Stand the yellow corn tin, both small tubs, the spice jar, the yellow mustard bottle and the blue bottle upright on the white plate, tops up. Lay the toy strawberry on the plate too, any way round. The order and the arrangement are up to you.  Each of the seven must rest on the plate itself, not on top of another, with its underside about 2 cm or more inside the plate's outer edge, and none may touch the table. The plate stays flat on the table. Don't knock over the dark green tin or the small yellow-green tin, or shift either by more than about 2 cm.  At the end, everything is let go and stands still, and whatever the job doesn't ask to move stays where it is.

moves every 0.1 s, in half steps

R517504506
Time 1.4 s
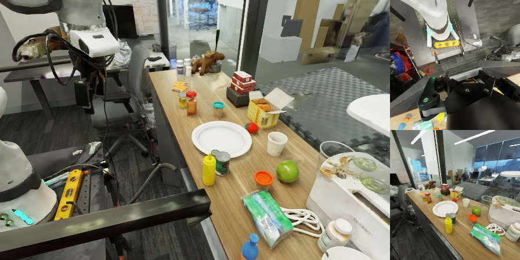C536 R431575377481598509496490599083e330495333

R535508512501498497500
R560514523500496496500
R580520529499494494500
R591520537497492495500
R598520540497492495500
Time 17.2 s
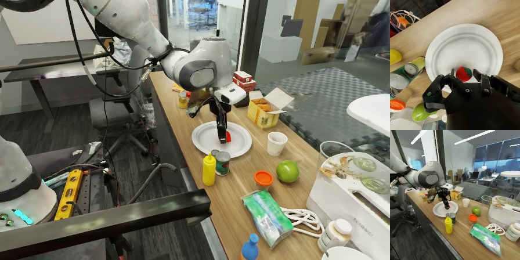C536 R525624405514599498510500599061e420501368

R498500497501500502510
R498500497
R498482497
R497464499
R501438490
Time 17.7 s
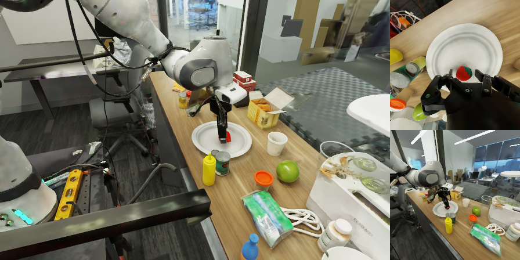C536 R526623404514599498510501599067e420501368

R503414482500498504500
R511428456501496506500
R518450436501494506500
R526474422504494507500
R528490418504494507500
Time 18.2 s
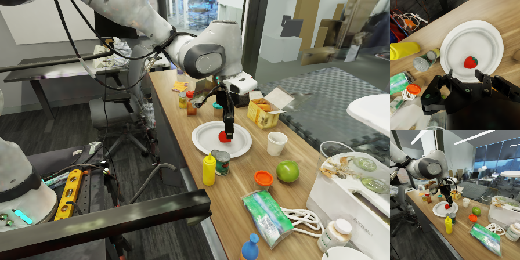C536 R529613395511599497510502599067e418498364

R529496420505492509500
R531498426505492509500
R533500430505492509500
R536502430505492509500
R537504429505492509500
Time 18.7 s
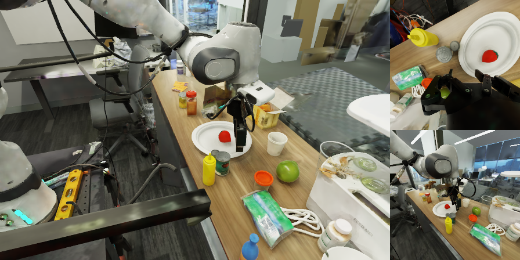C536 R534612379507600497508503600067e421500359

R536506428506492506500
R536506428506492506505
R535504426506492506505
R536504428507492508505
R536502430507492508500
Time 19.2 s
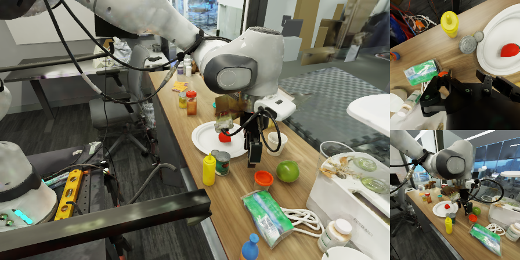C536 R539612363503600497506503600073e426502355

R530504452506492506500
R528504460505492504500
R526504469506492503500
R523504472506494503500
R522502471506494503500
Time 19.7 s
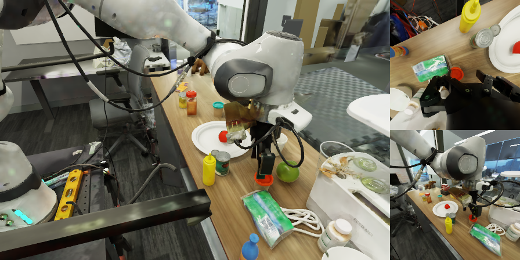C536 R543612354500600497504503600073e429505353

R518502480505496501500
R517502485505496501500
R514502489507496500500
R514502489507496500500
R514502485507496500500
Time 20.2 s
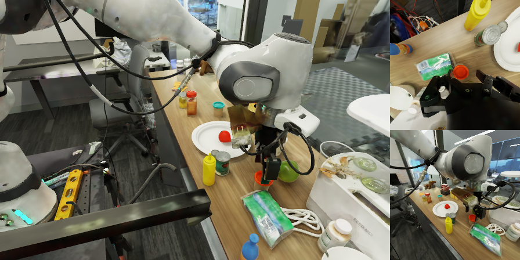C536 R544612350500600497504503600073e431507352

R513502483505496501500
R512502486505496501500
R512502493506496499500
R511502498506496499500
R508502502506496499500
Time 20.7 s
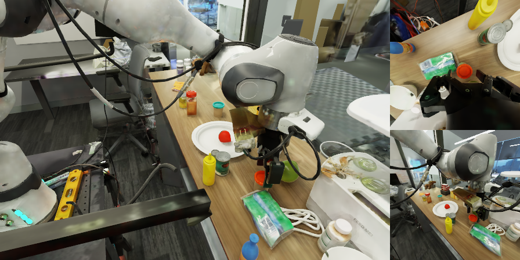C536 R545612348499600497504503600073e431508351

R509502504506496499500
R509502504506496499500
R509502504506496499500
R508502502504496500500
R506502499
hold
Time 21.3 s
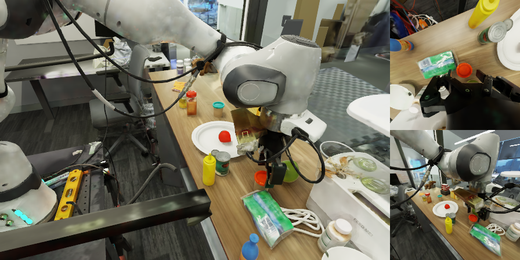C536 R546613348500600499502501600073e432508350

hold
hold
R498498504
R498498504
R497498502
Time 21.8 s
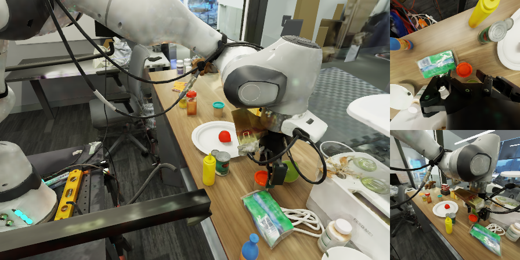C536 R546613348500600499501501600073e432509350

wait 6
R498512504
R498526504
R498532504
R498538501
R500536500
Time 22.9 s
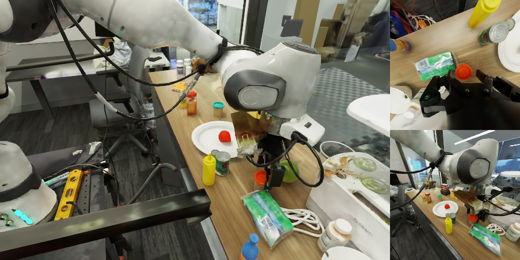C536 R545616349498600500501500600073e433509350

R502532499
R504522500
R506516499
R507512500501502495500
R507510500501502495500
R507510500501502495491
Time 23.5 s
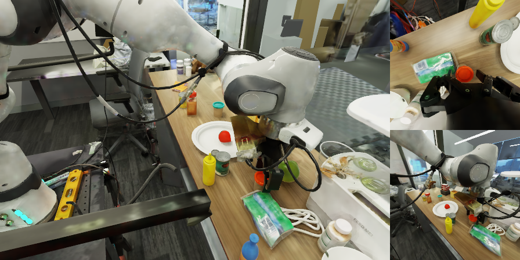C536 R545618348497600500501500600072e434510350

R507510500501502495491
R503510501500502496460
R500508500501500497460
R498504501499500498460
R498500501500500500460
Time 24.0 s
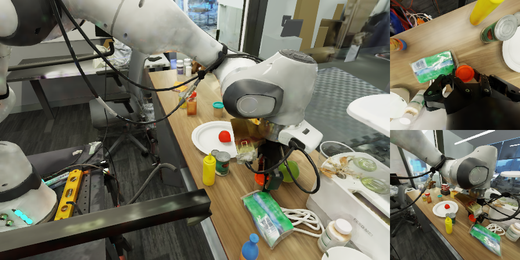C536 R546619348499600500502500600052e434510350

R496500500500500500460
R496502500500500500460
R496482500500500500460
R496464500
R496428500
R496394500
R491386505
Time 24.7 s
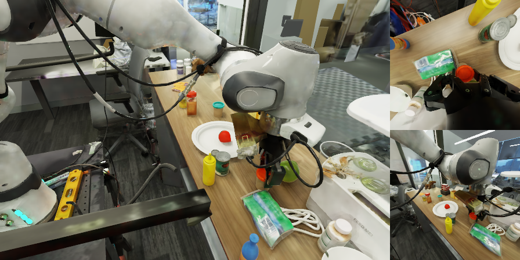C536 R547613349501600500502500600052e432509350

R487390510
R488422507
R490454506
R492476502496502505490
R494486501496502505490
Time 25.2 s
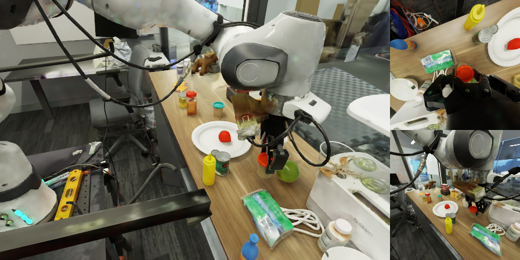C536 R546603350502600501501499600052e428505350

R496488500496502505490
R495488499496500505490
R496486498
R501486495
R503490494
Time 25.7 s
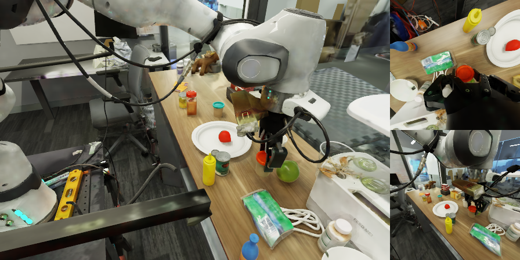C536 R545602350500600501502499600052e428505350

R503494494
R502500496
hold
hold
hold
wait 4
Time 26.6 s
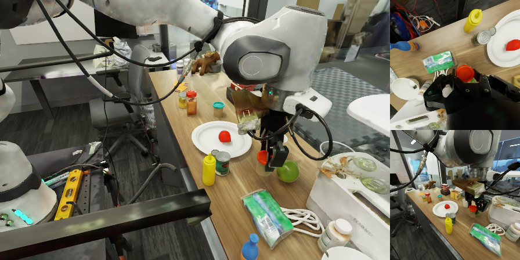C536 R545601350500600500501500600052e428505350

hold
hold
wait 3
R500500516500498500490
R499504533500494500490
R495508559500490500490
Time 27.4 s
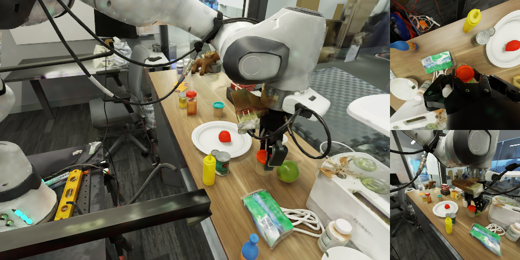C536 R545601351499600499501501600052e429505351

R494512576500486500490
R491514587500484500490
R489516588502484499490
R488516586502484499490
R489516583502484499490
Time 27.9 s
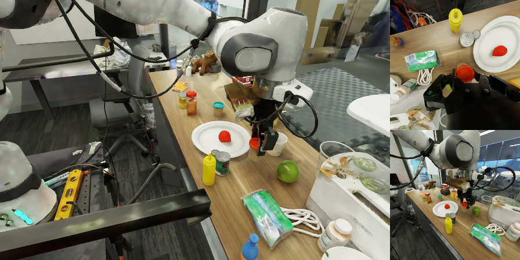C536 R543604368498600499490501600052e429505356

R489516583501484497490
R490516585501484497490
R491518587502484496490
R491518587502484496490
R492520586502484496490
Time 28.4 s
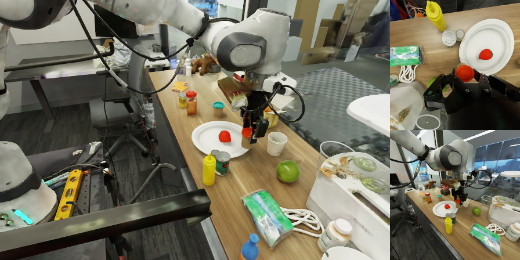C536 R541606384498600499480500598052e429506360

R494520585501482497490
R491518584501482497490
R490516582502484496490
R496512560502488496490
R497518546502492496490
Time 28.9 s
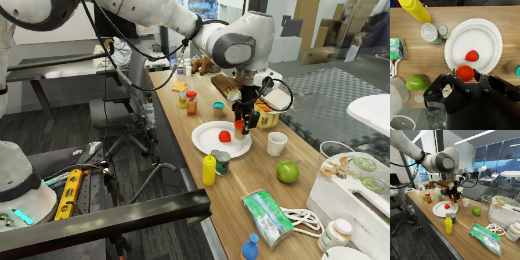C536 R538609398498600499471501596052e429508365

R499524533502494496490
R499530531502494496490
R498530529502496496490
R499522522
R499520514
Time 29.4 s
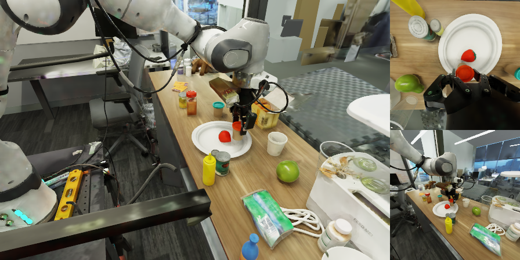C536 R537614403499600499468501595052e430509366

R500518507
R500518504
R499520505
R499522505
R498522504
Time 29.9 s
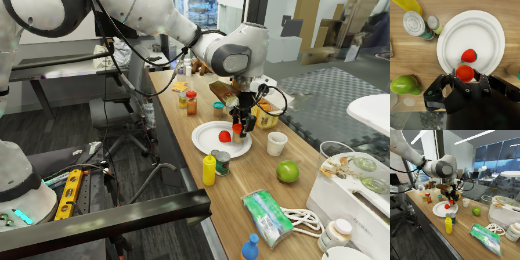C536 R538617403499600499468501595052e431511367

R498516504
R496510505
R496504505
R496502505
R496502505
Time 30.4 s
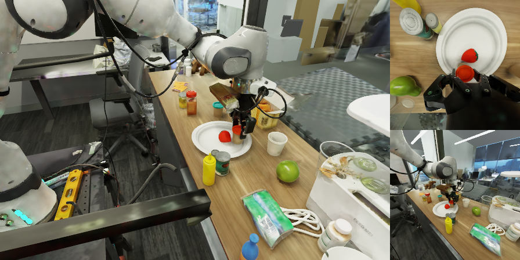C536 R538618403499600499468501595052e432511367

R496502505
R495502503
R493500500
R494498497
R494498497
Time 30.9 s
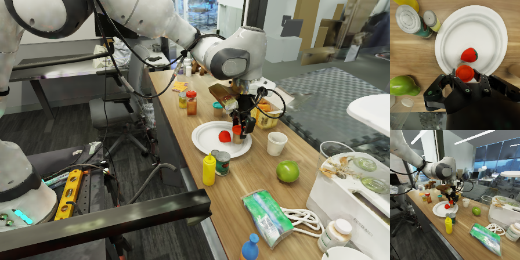C536 R538618404500600500468500595052e431511367

R494498497
R494498497
R495498499
hold
hold
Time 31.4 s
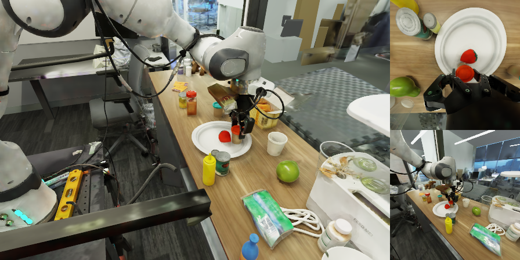C536 R537618404500600500468500595052e431510366

hold
hold
hold
R502498499500500500515
R502498499500500500515
R502498499500500500515
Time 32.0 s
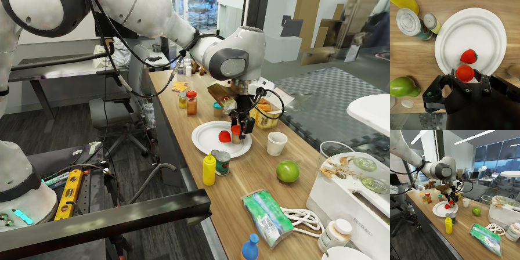C536 R537618404500600500468500595061e431510366

R502500499498500501509
hold
hold
R500484500
R500466500
R498442485498494504500
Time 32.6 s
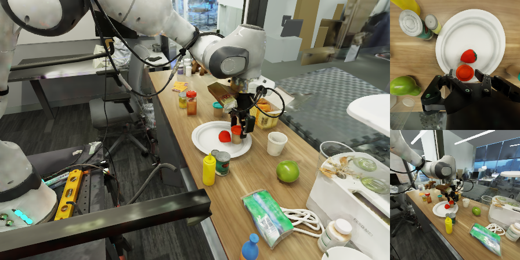C536 R537616403500600500468500595066e430509366

R499424470495488508500
R495436445494484510500
R496454426493480511500
R496476414493478511500
R496490410493478511500
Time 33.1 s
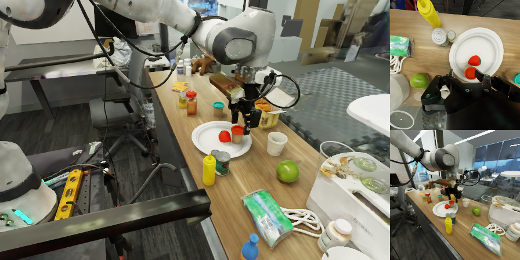C536 R536606392495600495461503592066e428506362

R494492411493478511500
R492490412493478511500
R490486413493476511500
R488482412493476511500
R488484412494476513500
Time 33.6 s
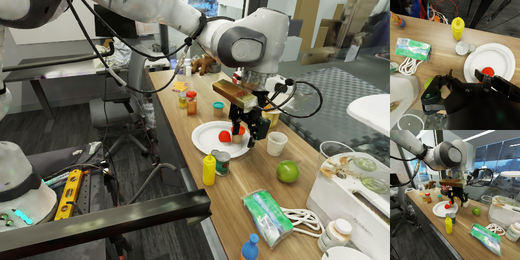C536 R535605375490599489451504587066e428505358

R488484412494478513500
R488486412494478513495
R489488411493476511495
R490488413493476511495
R489488414493476511500
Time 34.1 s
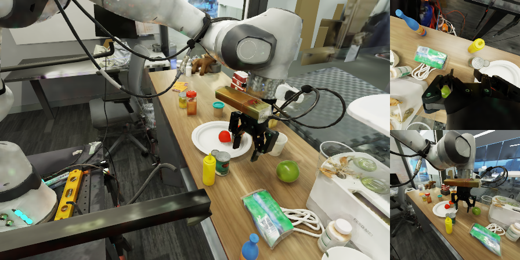C536 R533603357485597482441505580061e428504354

R489486414494478513500
R489486414494478513500
R490486413494478513500
R490486413495476512500
R493486414495476512500
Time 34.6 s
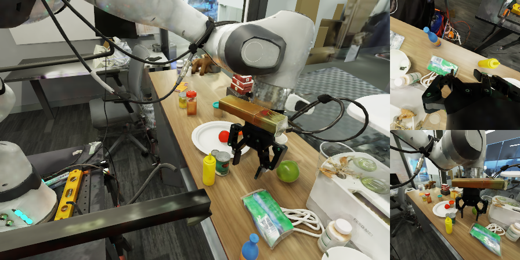C536 R530601340480595475432505573060e428504351

R493484414495478512500
R491486415494478513500
R491486415494478513500
R493486414494478513500
R493486414495478512500
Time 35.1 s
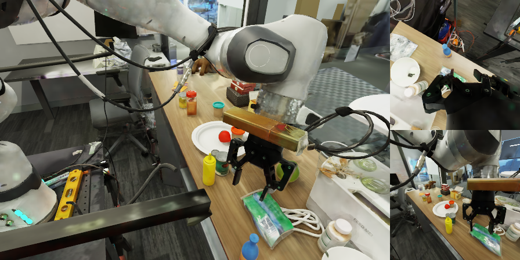C536 R528600325478592469425504566060e428504348

R495488412495478512495
R495488417495478512495
R498490441496482509500
R498492450498484508500
R499494459498484508500
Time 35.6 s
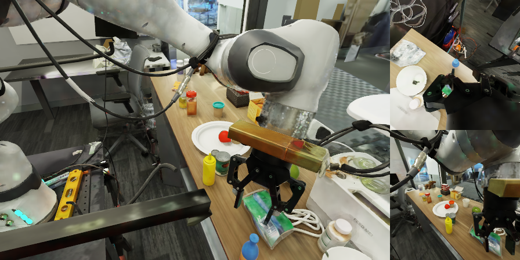C536 R527598310476590463419502558055e428504345

R500496461498486508500
R499498463499486505500
R501500474500490504500
R503500477500492504500
R503502482502492503500
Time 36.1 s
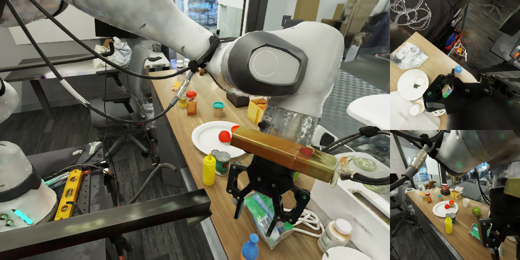C536 R526597304475588460416501554055e428504344

R503502482502494503500
R504502479501494502500
R504502479501494502500
R506502478501494502500
R507502484503494501500
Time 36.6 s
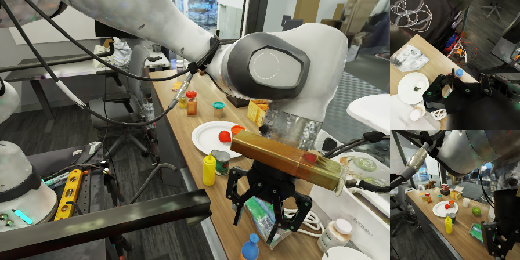C536 R525597300474588459416500554055e428504343

R508504490503494501500
R510504497503494501500
R511504498503494501500
R511504498503494501500
R512504500503494501500
